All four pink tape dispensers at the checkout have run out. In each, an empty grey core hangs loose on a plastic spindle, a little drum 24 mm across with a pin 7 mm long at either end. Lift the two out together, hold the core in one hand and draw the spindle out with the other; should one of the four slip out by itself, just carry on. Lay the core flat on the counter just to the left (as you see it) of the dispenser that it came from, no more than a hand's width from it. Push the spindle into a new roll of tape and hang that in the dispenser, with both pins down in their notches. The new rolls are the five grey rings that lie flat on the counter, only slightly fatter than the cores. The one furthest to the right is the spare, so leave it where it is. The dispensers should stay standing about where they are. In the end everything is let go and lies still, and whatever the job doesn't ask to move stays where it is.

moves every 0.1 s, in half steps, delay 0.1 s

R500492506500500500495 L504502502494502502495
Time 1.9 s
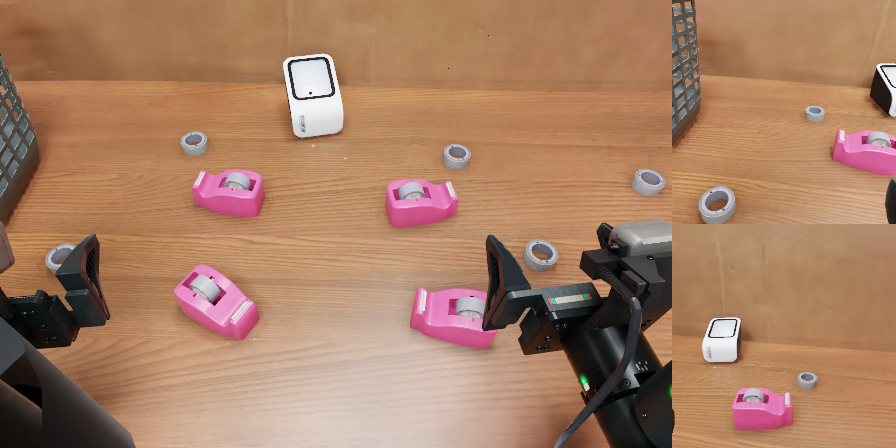C551 R548586317484500599599502516103 L427595320493513599600495508103

R501482512500500500495 L508504502488504503495
R489472521498494500490 L516508505474508507490
R479460525500490500490 L526496507466512512490
R447452518504474500490 L536488510457518516490
R414456512506460500490 L541490514451520520490
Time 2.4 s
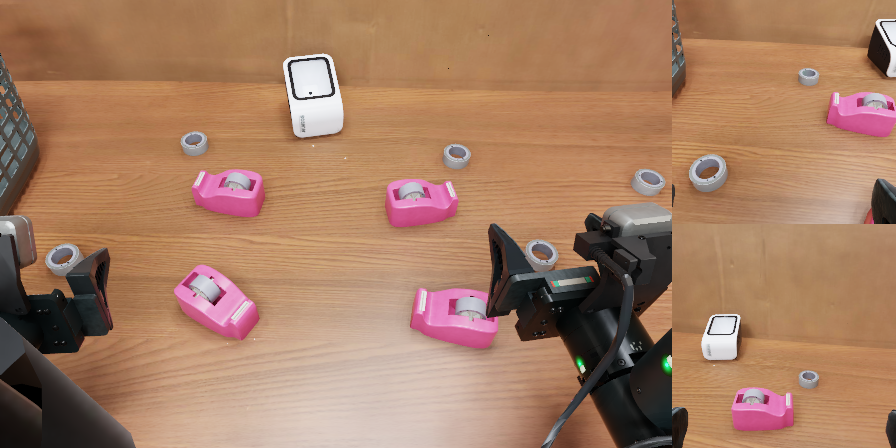C551 R546586321482503598598503518089 L430601320498533594600498503089

R380474501504442500490 L545494518443522525490
R360486496504432500490 L547494520437524527490
R343498491504422500490 L549494524433526527490
R333514487500418498490 L551494528433528527490
R331528485496416494490 L555496530433530525490
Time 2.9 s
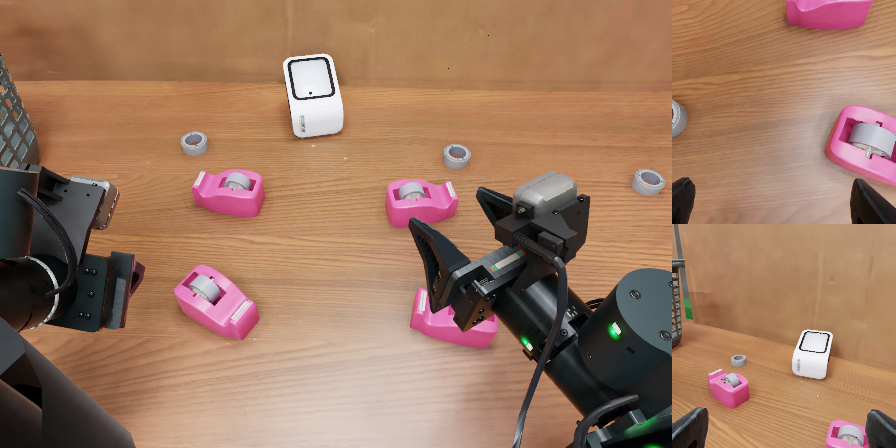C551 R521584322444498583583502556070 L440606319504578562598508483070

R333522483498416494490 L557498531433530523490
R349504487504424498490 L558500533437530521490
R365500484506430500490 L560500535439530517490
R399494484508446500490 L557502531445528512490
R425492487508458502490 L555506530450526508490
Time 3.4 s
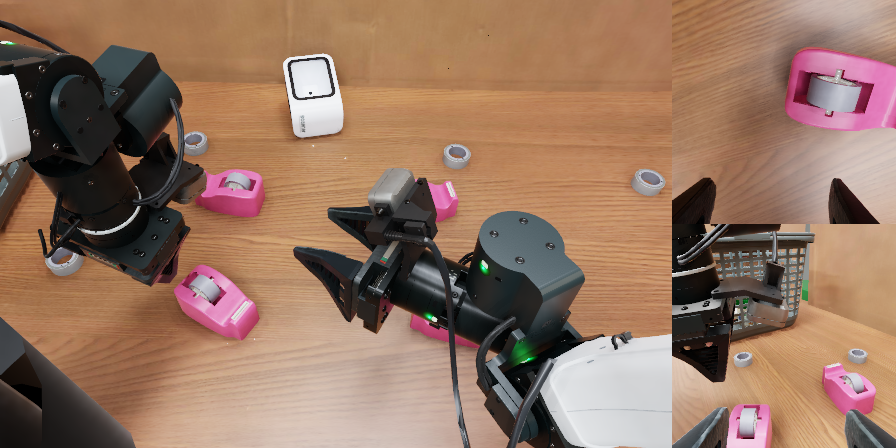C551 R492591320412504547547504588051 L449610322493599508592509461050

R456484490508474502490 L549512524460522506491
R472484495508484502490 L545520520468518503495
R482484499508492502490 L535528512480514499500
R486484503508494502490 L528532509490510496500
R486484505506496502490 L522530507496508496500
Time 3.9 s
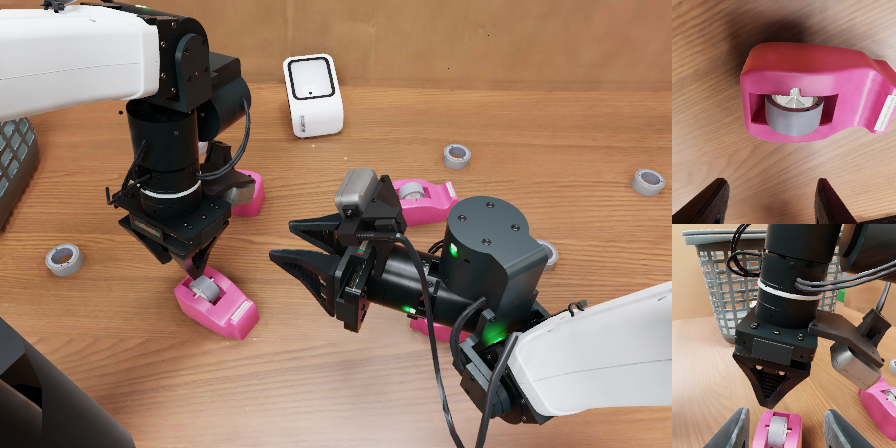C551 R486592318406504535535504593032 L456614324486597481587503450040

R488484505506496502490 L518532505500506496500
R490488504506496502490 L516530503
R494496502502498500490 L510526494496504498500
R496498500502498500493 L508518494494504498500
L508516496496504498500
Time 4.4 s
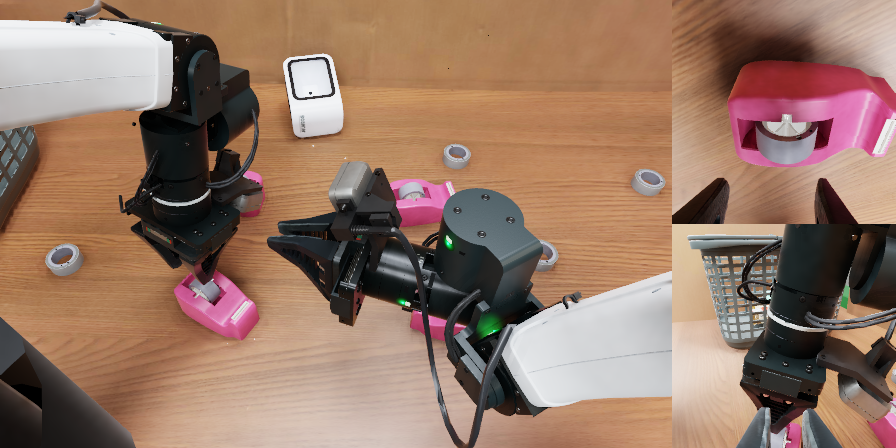C551 R485590319406503533533502594014 L457618325487598482586502449040

L508514496
L508512496
L508512496
L508510498
L506508498
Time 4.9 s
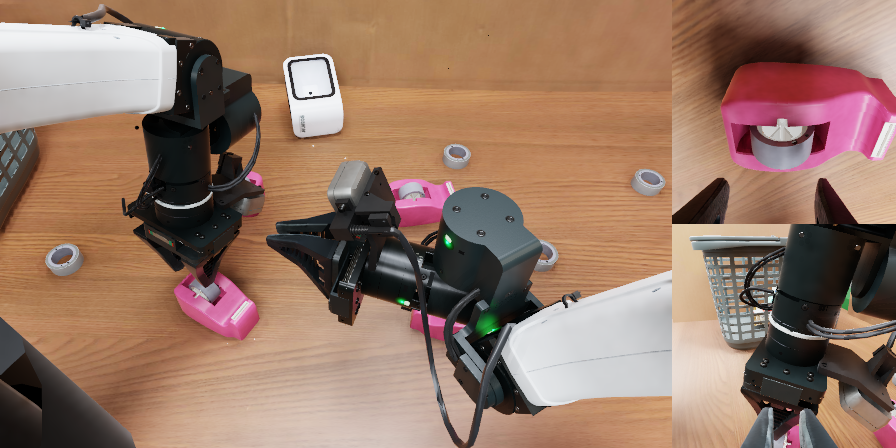C551 R484590319406502533533501594012 L458619325487597482586501449040

L502504498
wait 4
L502500502
hold
L504506502500502500500
L506510502
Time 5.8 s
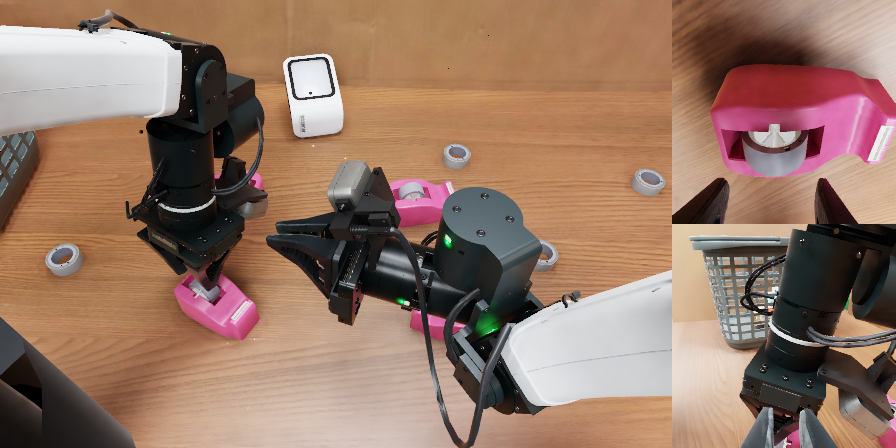C551 R484590319406502533533501594012 L458620324488597481585501448040

L504516500
L502520498
L500522498
L500522498
L498520498
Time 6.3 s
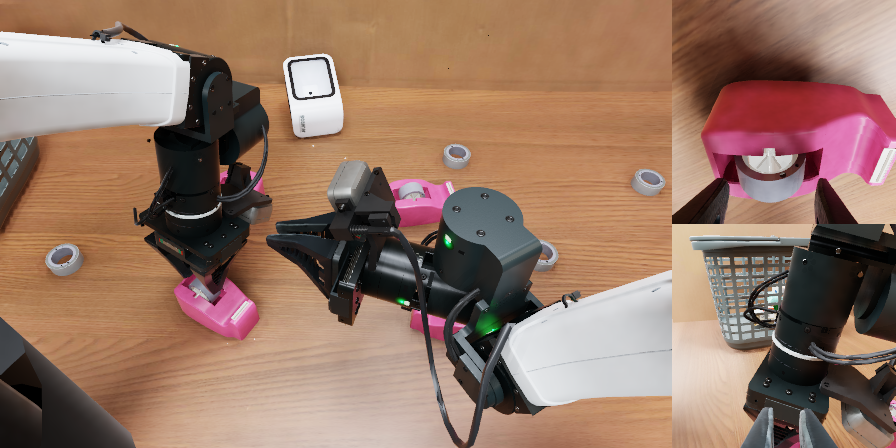C551 R484590319406502533533501594012 L459623325488598482585501447040

L498520498
L500514498
L500510498
L500506498
L498504498
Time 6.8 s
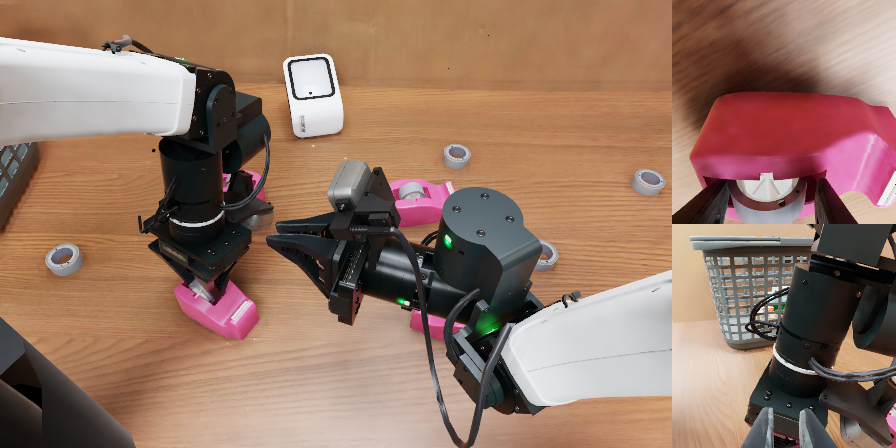C551 R484590319406502533533501594012 L459626325488597481585500447040

L498504498
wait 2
L498502498498502502495
L498502500500500502495
L500500500500500502490
L500498500500500502490
L500498500500500500490
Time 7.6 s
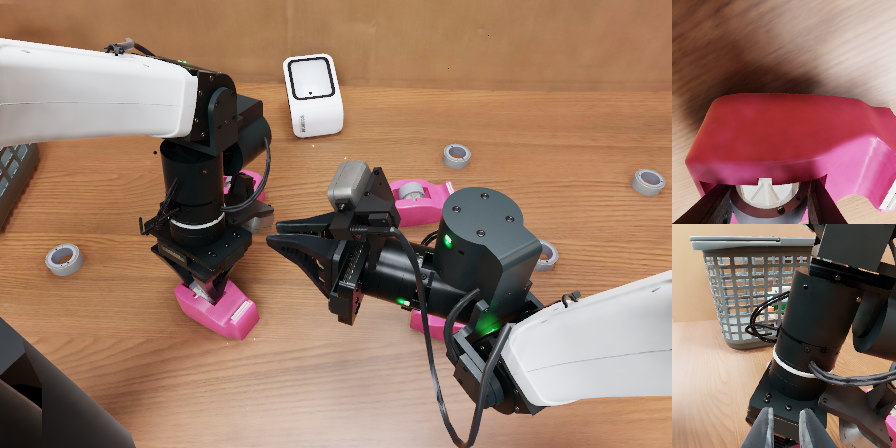C551 R484590319406502533533501594012 L459626325488597481585500447034

L500498502500500500495
L500500500500500500495
L502496504500500500495
L502492508500500500505
L504486510
L505482512
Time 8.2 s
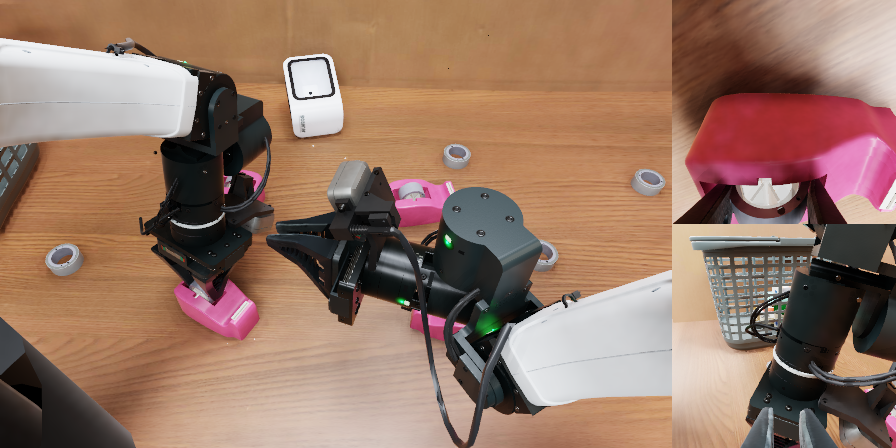C551 R484590319406502533533501594012 L459626325487597480585500447034

L505472512
L505466514
L505454512
L505442514506500498500
L505430516508492498500
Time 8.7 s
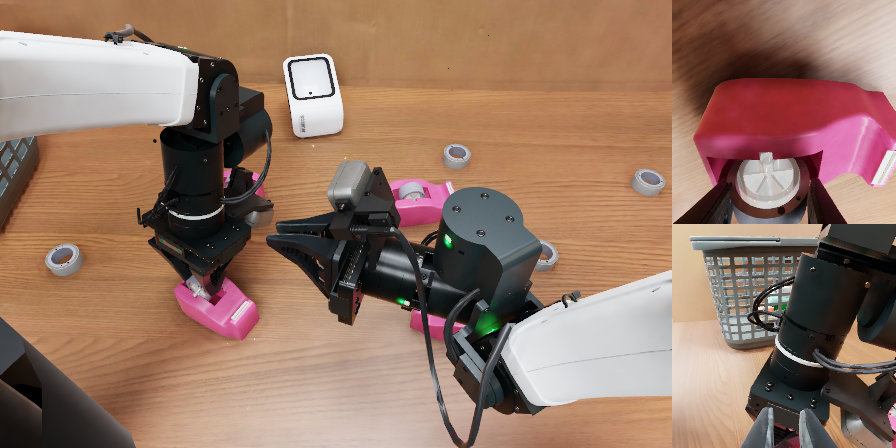C551 R484590319406502533533501594012 L459623324486596478585500447034

L505420516510484496500
L503414518512462495500
L501410518514442495500
R500502502 L499416518514418495500
L493424520514400495500
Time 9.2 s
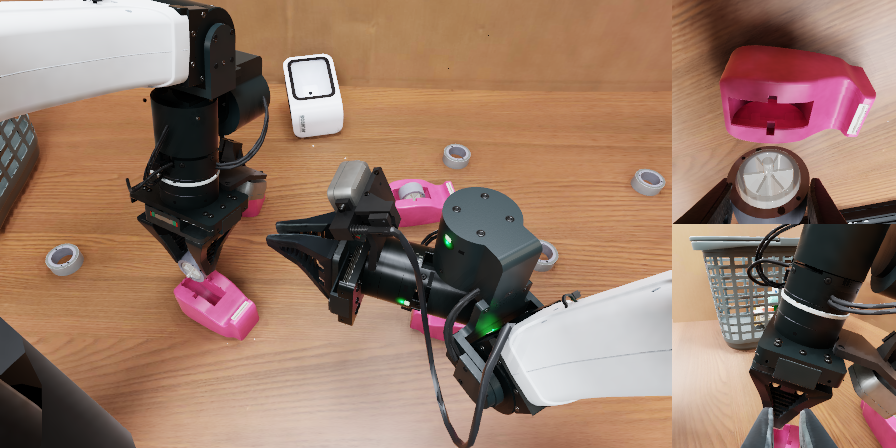C551 R484590319406502533533501594012 L459612324487596475592502460034

R480514507 L489440519512384497500
R463526514 L489452517512376497500
R441548523 L489460513510370498500
R431560531496506498500 L489466513510366498500
R427558535496508498500 L488474509506368498500
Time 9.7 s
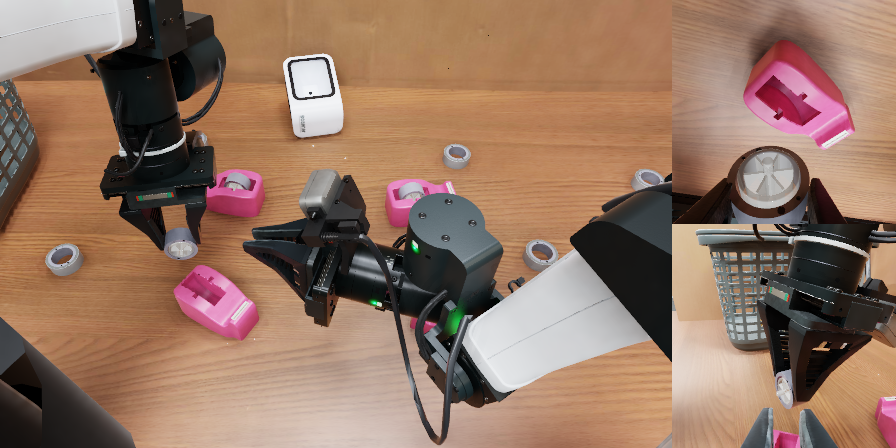C551 R476595320404501529529500596012 L457605327503597476596504527034

R432550539498510498500 L488480503502372498500
R449530534498510500500 L488480503502382498500
R465516528498510500500 L488480503502392498500
R477504521500508500500 L490478502502412496500
R481504517498508500500 L490480500502428496500
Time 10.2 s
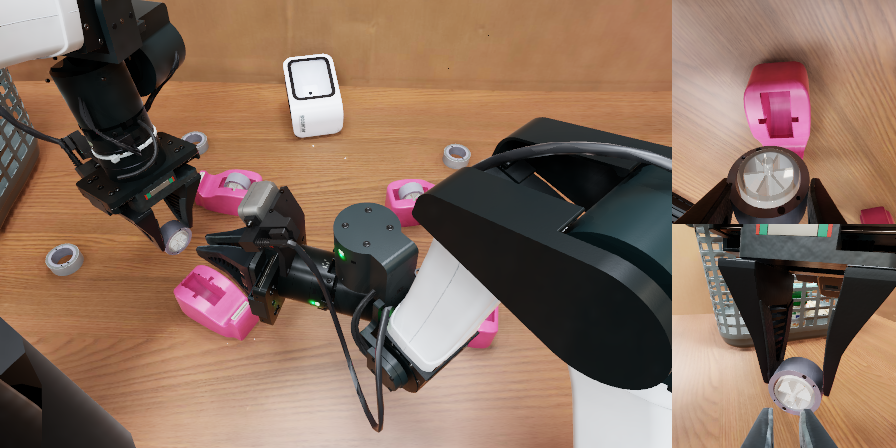C551 R464602325405502530530500595012 L456605329515598485556504583034

R491508512496506498500 L492482500502452496500
R496512508496506496500 L492482500504468498500
R502512508496506498500 L494482500504480498500
R502510506496506498500 L494482500506486498500
R502510506496504498500 L494482500506490496500
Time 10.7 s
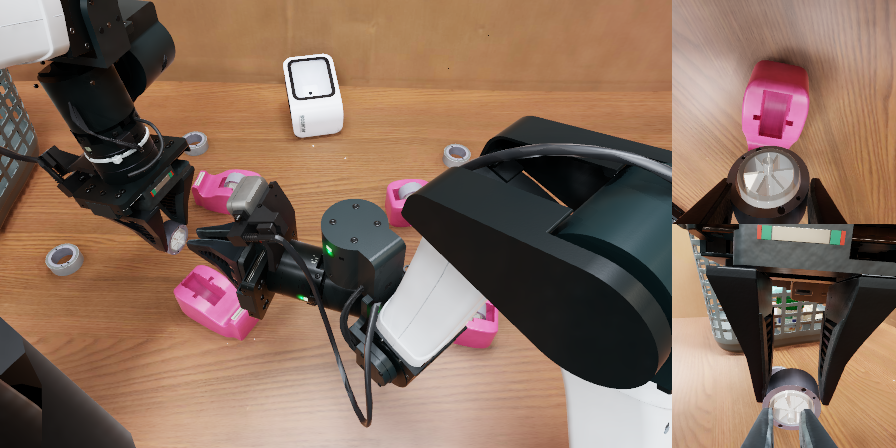C551 R462602326405501531531500595012 L456605329518598487536506593034

R502508504 L494482500506492496500
R500508504 L494484500504494498500
R500508504 L496492500
R500506502
hold
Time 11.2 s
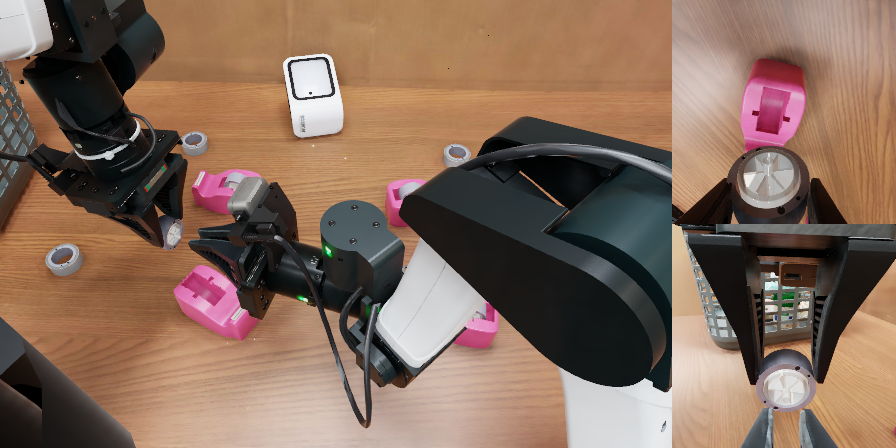C551 R462603327406502533533500595012 L455603329519598490532503595034

hold
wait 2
R496500500
R492502502
R486504505
R482508507
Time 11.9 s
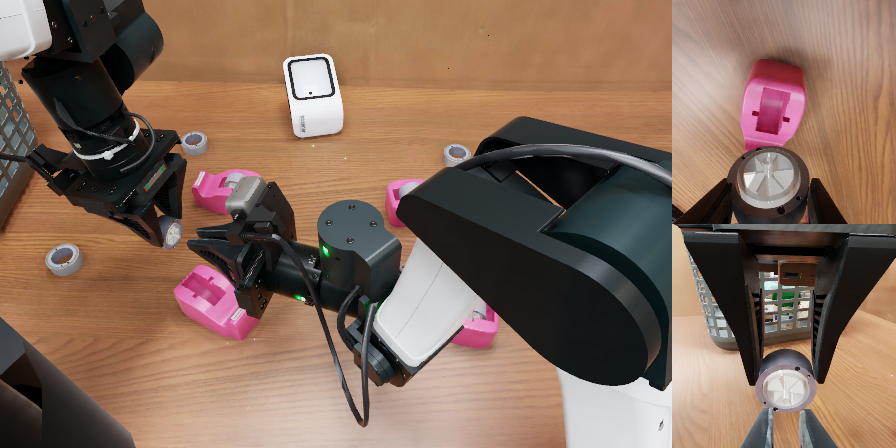C551 R461603327405502533533501595012 L455603329519598490532503595034

R482506507
R484504507
R486502507
R486500507
R490502504
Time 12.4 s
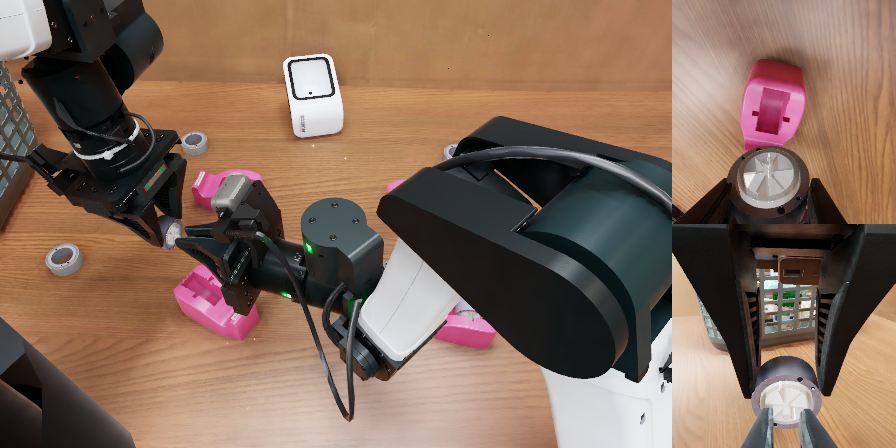C551 R457604328405502532532501595012 L455603329519598490532503595034

R492500502
R496502502
hold
hold
hold
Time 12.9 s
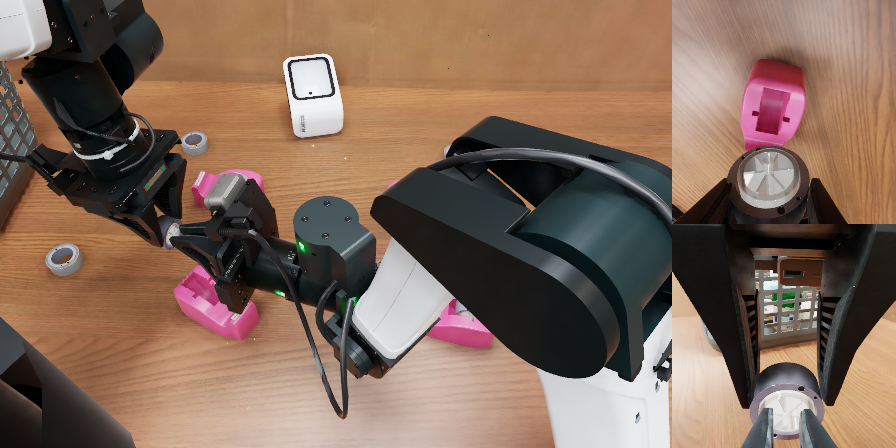C551 R456604329405502533533501595012 L455603329519598490532503595034

R500502500500500500495
R500502500500500500495
R500500500500500500495
R500498500500500500495
hold
hold
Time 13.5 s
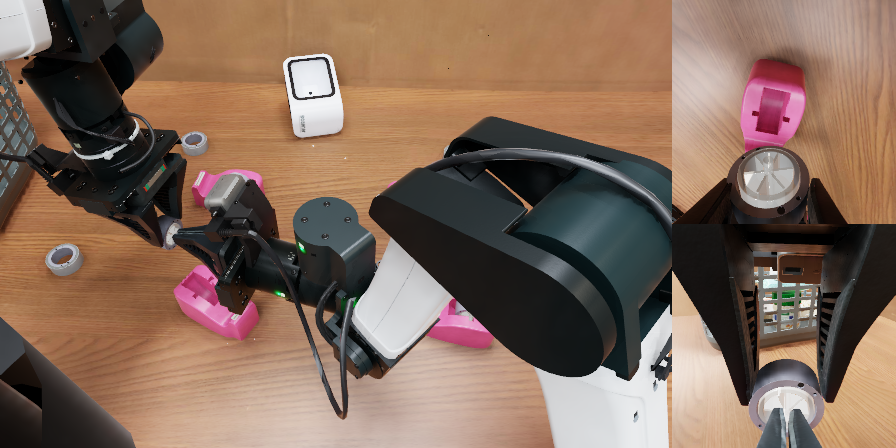C551 R456604329405503533533501595003 L455603329519598490532503595034

hold
hold
R500498500500500500505
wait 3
R508498498
R514498495
R530498491
R543500484
R553500478
R557500477
R549498480 L498502500504504502500
R539498480 L494506498508510506500
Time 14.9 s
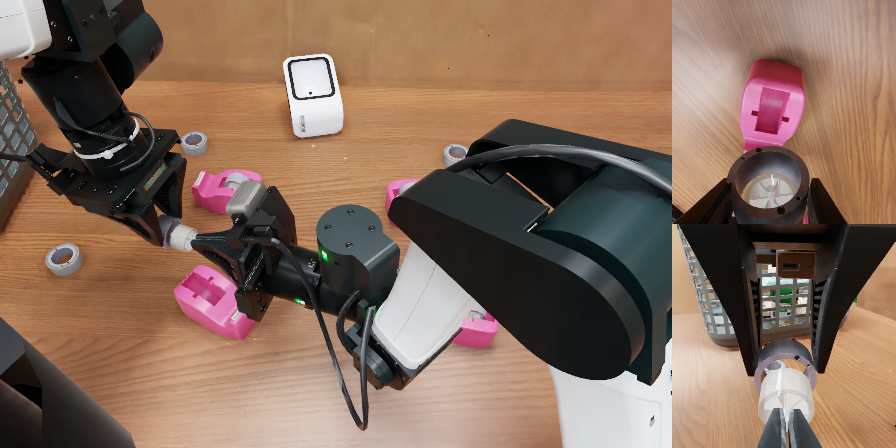C551 R462605327406503534534502594003 L455603329519598491532503595034

R525490485 L488514495517522515500
R519488487 L479524487525532523500
R516490489 L469536477530544535500
R516492489 L467544473534554543500
R516490491 L459548472538562550500
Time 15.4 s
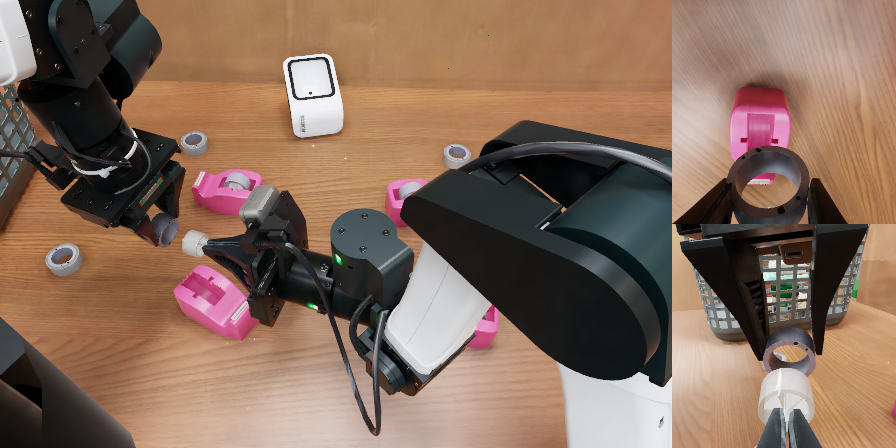C551 R464605326406504533533502594003 L453605331511599507545488588034

R516492491 L453550472543566556500
R510492494 L449550470543568560500
R506496496 L447550470543568564500
R502498496 L447550470541566564500
L449550470537564564500
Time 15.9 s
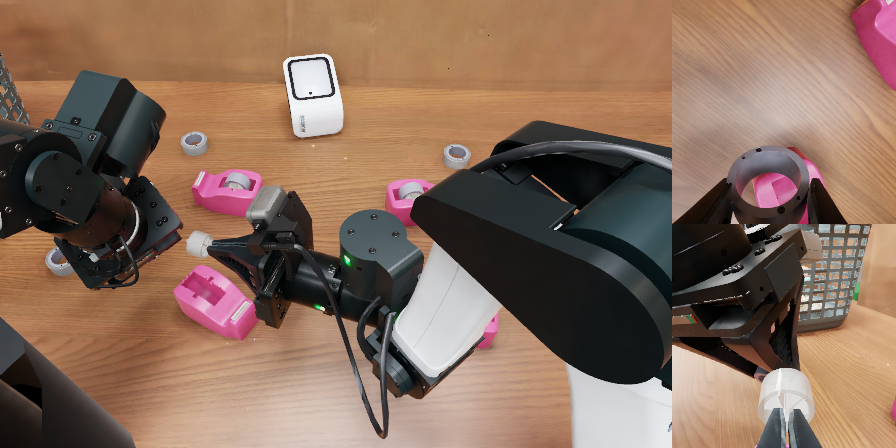C551 R466604325405503533533502595003 L447612329495590544579477557034

L453552472531558561500
L459554472525552557500
L467562473514540547500
L473570473508530540500
L481574475497520530500
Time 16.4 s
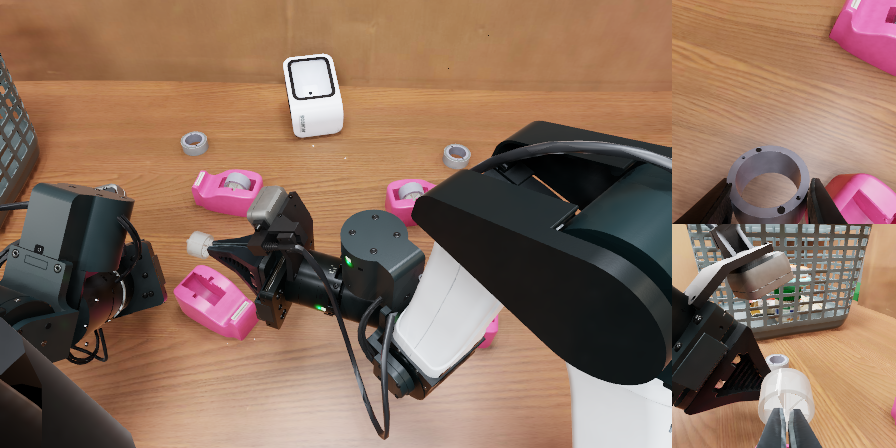C551 R466604325405503532532502595003 L441619328491571570597489524034

L483576475491512522500
L485570477489506517500
L485562477491502512500
L485550477490500510500
L485540477490500510500
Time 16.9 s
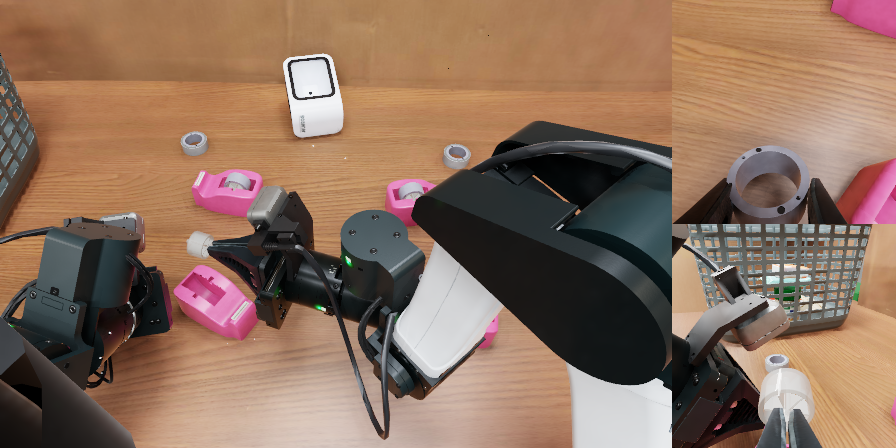C551 R466604325405503532532502595003 L441628327491569572599496517034

L485530479492500508500
L485526479492500508500
L485526479492498508500
L487526479492498508500
L489520484494500506500
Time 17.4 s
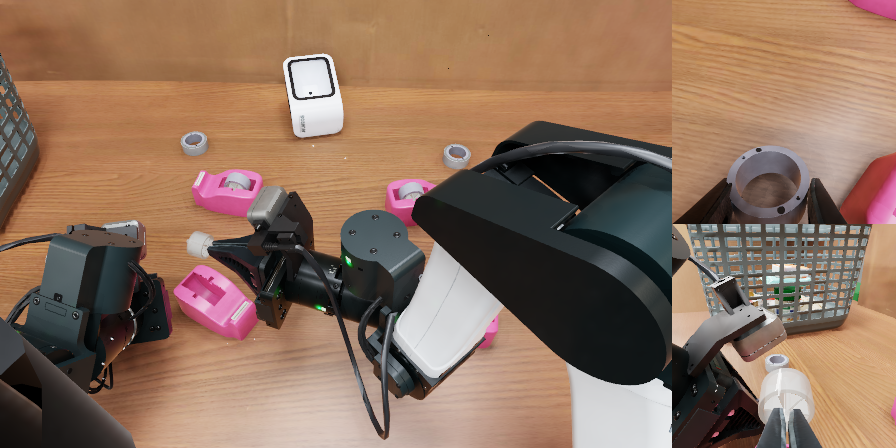C551 R466604325405503532532502595003 L440630326490570571599498517034

L494510490
L498504496
hold
hold
hold
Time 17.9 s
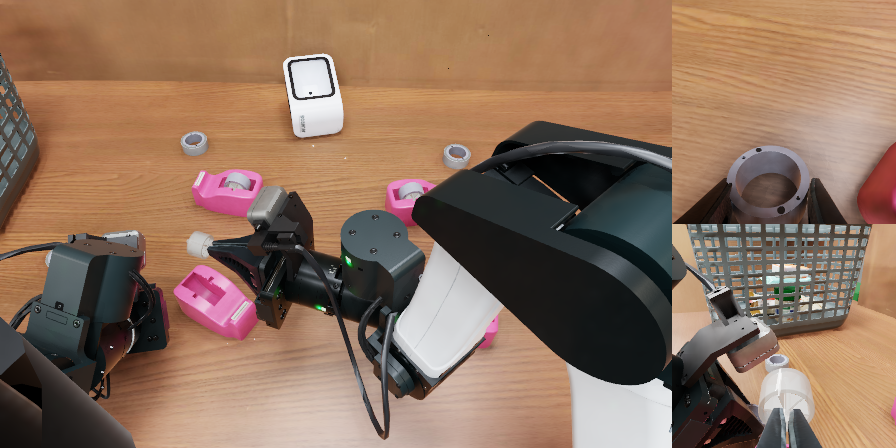C551 R466604325405503532532502595003 L439632324488571569599500516034

L500500500500498500514
L500500500500498500513
L500500500500500500507
hold
hold
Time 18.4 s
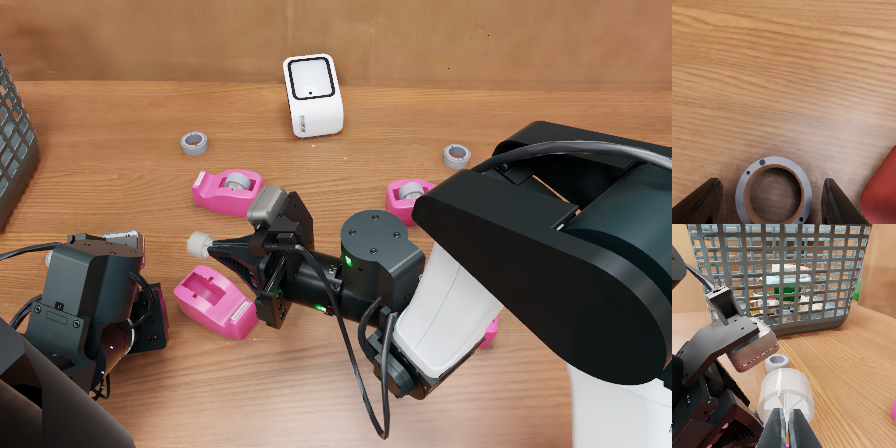C551 R466604325405503532532502595003 L438632324488571569599501517046

hold
L502490500
L502478500
L494454506504496500500
L489430523512490499500
L458422546526474503500
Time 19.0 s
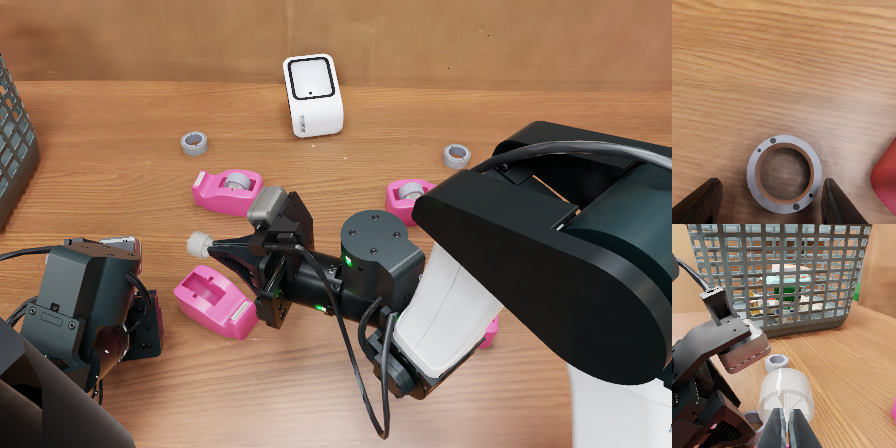C551 R466604325405503532532502595003 L437631322486573566599503517046

L428430557534460506500
L400456556536448510500
L388478555535444514500
L394504541527448515500
L403526524515454513500
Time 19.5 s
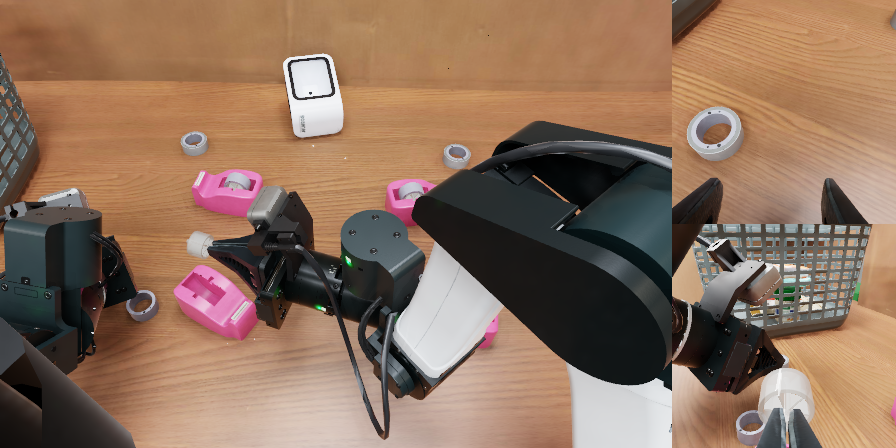C551 R466604325405503532532502595003 L422621335464553577590498544046

L432536509504470510500
L458536506498484506500
L478528505496494504500
L486524505
L492514504
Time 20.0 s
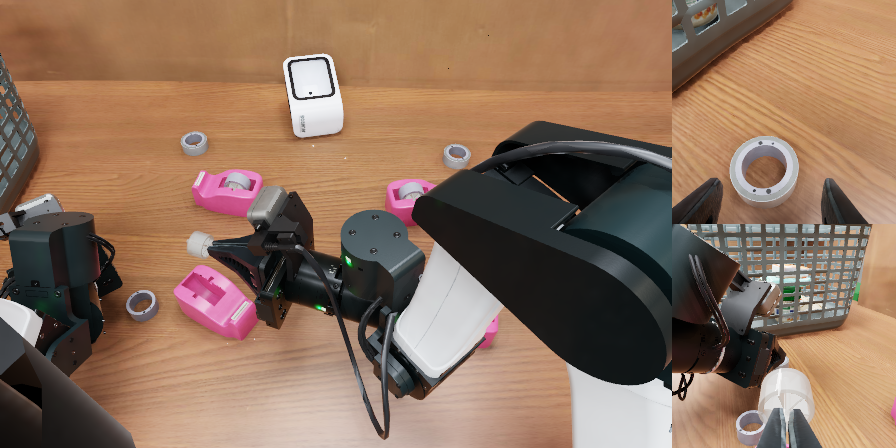C551 R466604325405503532532502595003 L412627338449547572582499558046

L496506504
L496500504
L496498504
L498498504
L500498506
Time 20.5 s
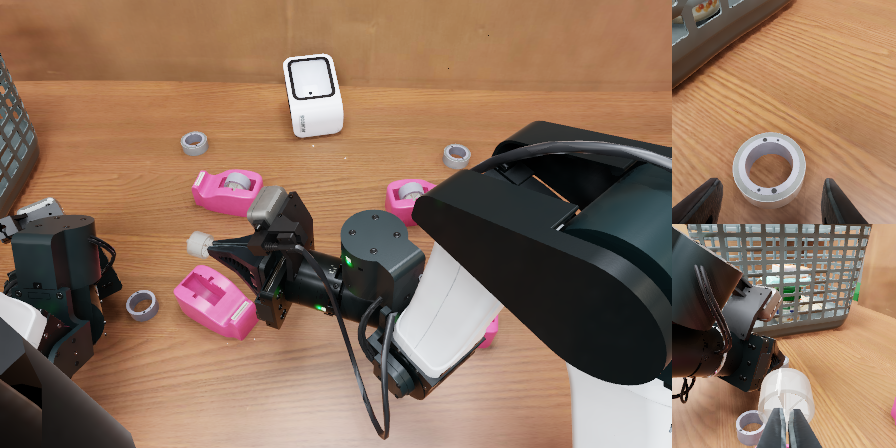C551 R466604325405503532532502595003 L411628338449548571581501558046

L500498506
L500498506
L500498506
L500498506
L502496506
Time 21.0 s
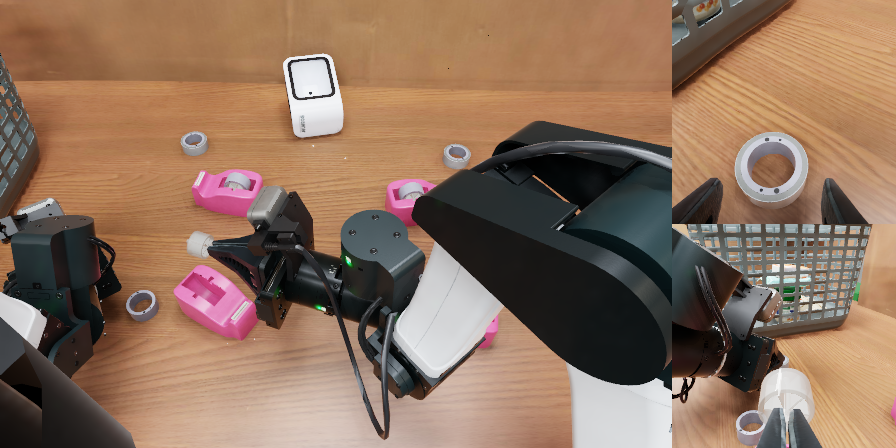C551 R466604325405503532532502595003 L411628338449548571581502558046

L502496506
L502496506
L502498504
hold
hold
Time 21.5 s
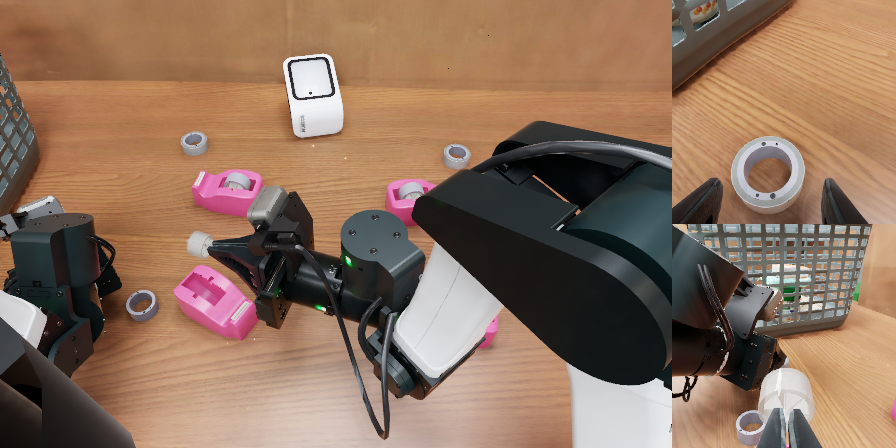C551 R466604325405503532532502595003 L411628339449548571582501558046

hold
L498502502502500500506
L494504504502500500506
L490512504
L486518507
L486520509
L488522509
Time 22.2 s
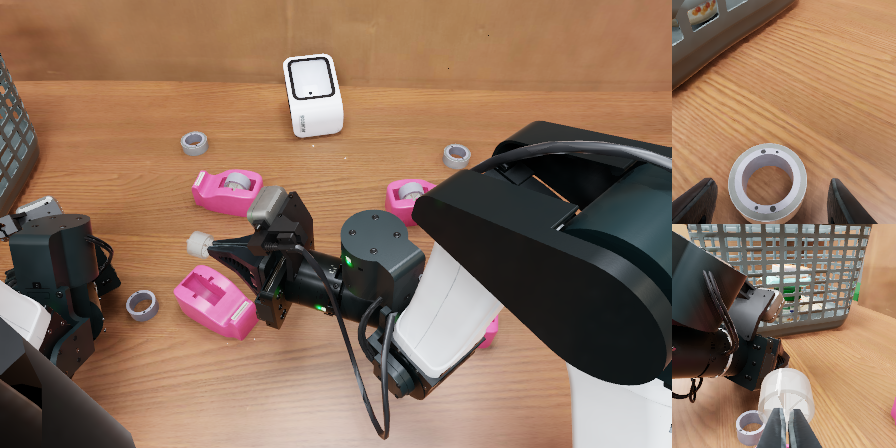C551 R466604325405503532532502595003 L409630340449547572581500558051

L490522508
L492522508
L494518504
L496512502
L496508500
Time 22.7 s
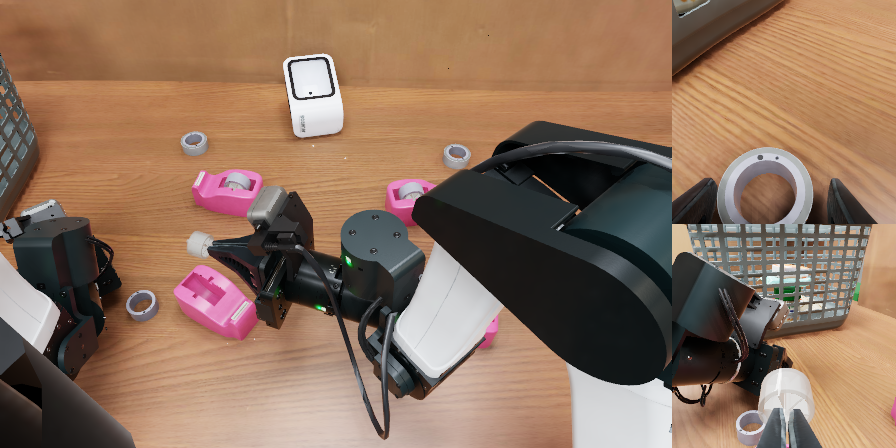C551 R466604325405503532532502595003 L408633342449547572582500558051

L496504500
L498504498
L498502496
L498502496
L498502496
L498502496
L498502496
L500502496
L500502496
L500502496
L500502496
L500502496
L500504496
L502506496
L502506494
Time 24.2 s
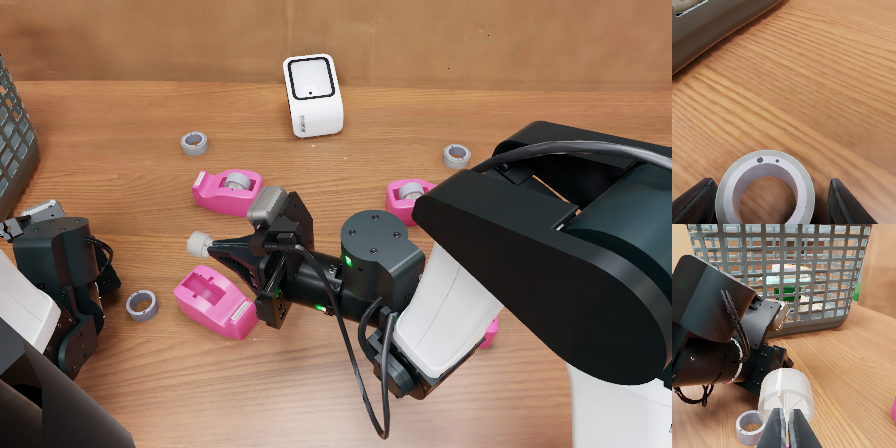C551 R466604325405503532532502595003 L408634343449547572582500558051

L502508494
L502506494
L502506496
L502504496
L502502496
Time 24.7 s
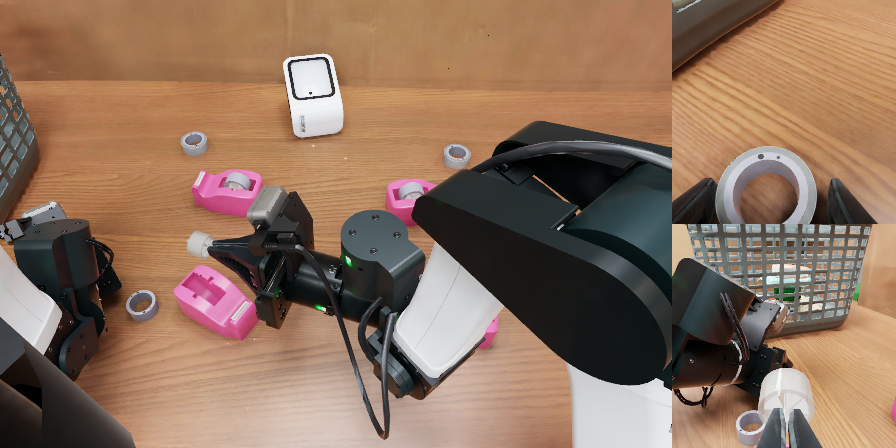C551 R466604325405503532532502595003 L408634342449547572582500558051

L502502496
hold
hold
hold
L500500500500498500495
L500500500500498500495
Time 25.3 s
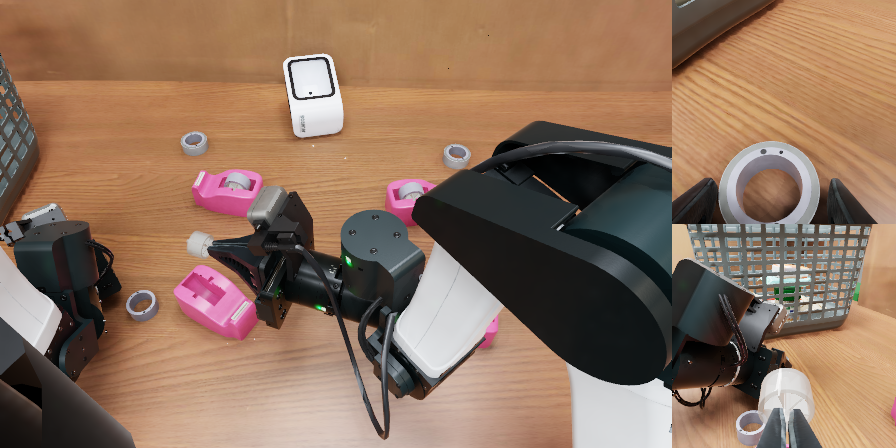C551 R466604325405503532532502595003 L408635342449547572582500558050

L498500500500498500490
L498500500500498500490
L498500500500498500490
L498500500500498500490
L498500500500500500495
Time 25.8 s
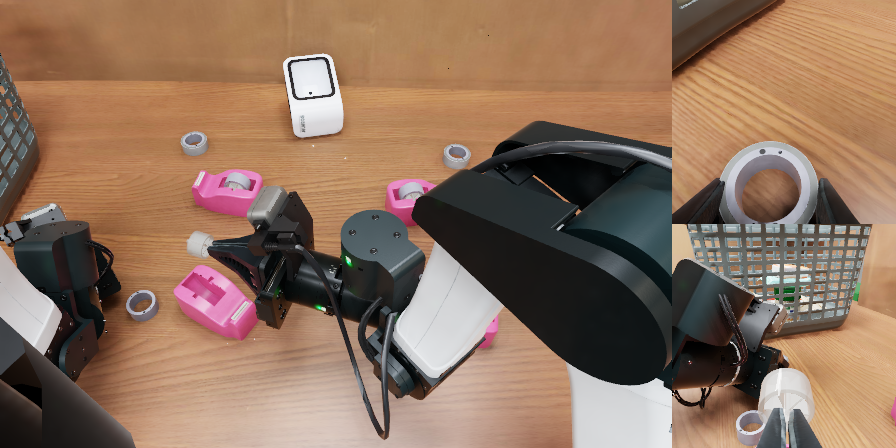C551 R466604325405503532532502595003 L407635342449547572581501558041

L500500500500500500495
L500486500500500500495
L500474500500500500505
L502444502500500498500
L502418506
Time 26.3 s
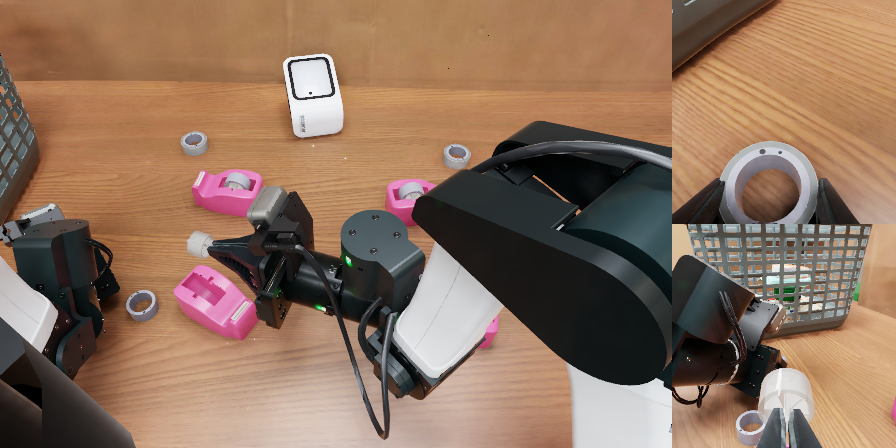C551 R466604325405503532532502595003 L407634340448550569581503558041

L513394515505496488500
L523386521503490480500
L539394522500484466500
L549408524500478456500
L561428517492472444500
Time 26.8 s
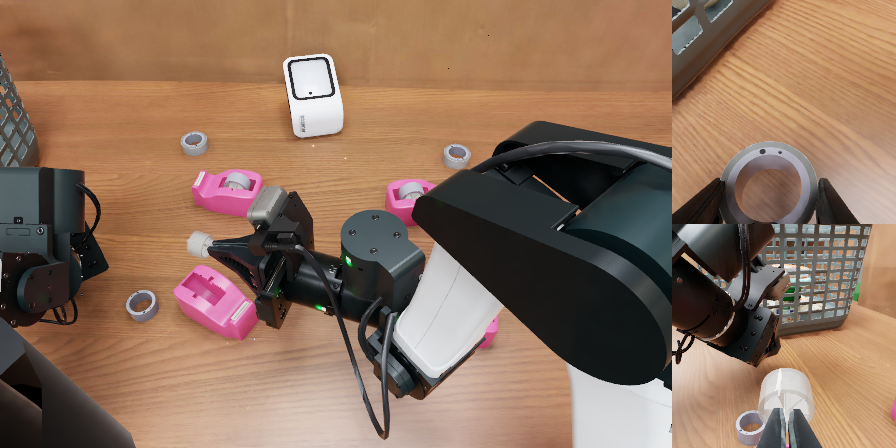C551 R466604325405503532532502595003 L411622336451567556579507561041

L575440517487468435500
L587444518485462425500
L597454516476460419500
L605462509470458415500
L610464507468458413500
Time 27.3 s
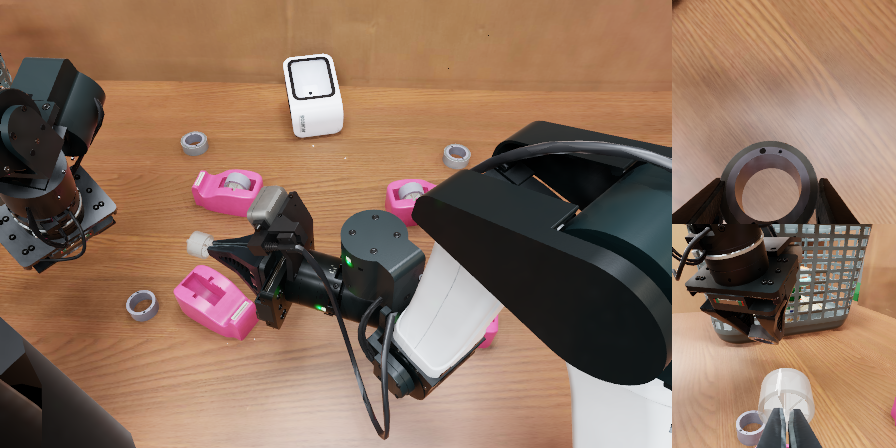C551 R466604325405503532532502595003 L423613333471593524564499577041

L608466505466460413500
L606466501464462416500
R500500502 L598466502466464419500
R498500502 L592464502469466425500
R490500504 L582466502473470435500
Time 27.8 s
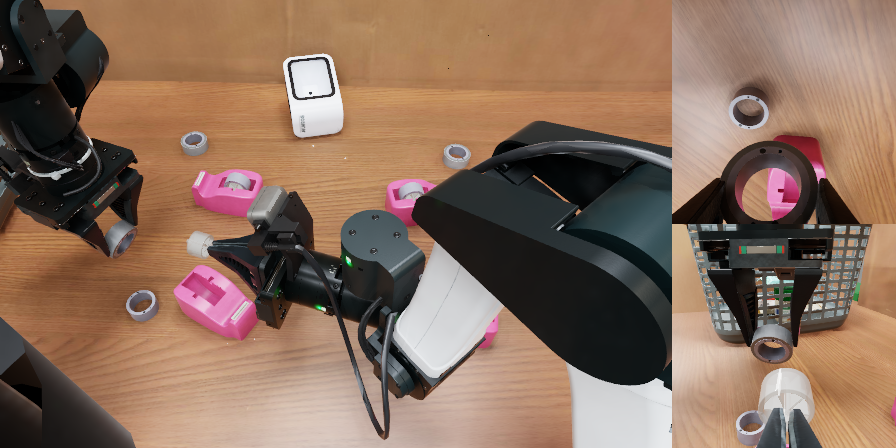C551 R466604325405503532532502595003 L441608330514599493542500591041

R484502507 L572468505477476443500
R478500511 L558472505486484457500
R473502513 L546474506493490468500
R471504513 L536478506497496478500
R471510513 L532480507501498486500
